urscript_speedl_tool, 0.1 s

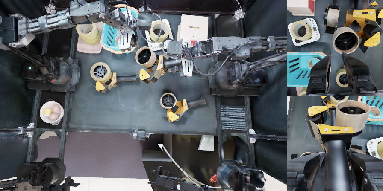R 118 699 265, -58 82 2, 3 0 100, 43. L -26 657 347, 46 89 -2, -2 -1 -100, 25. Camera 959, 0 98 18, 100 0 0

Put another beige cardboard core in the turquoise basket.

speedl(in_tool([0.000, 0.000, 0.000, -0.03, -0.01, 0.01]), a=5) # right
rq_move(125) # right
speedl(in_tool([0.015, -0.020, 0.103, 0.07, 0.09, 0.02]), a=5) # left
rq_move(160) # left
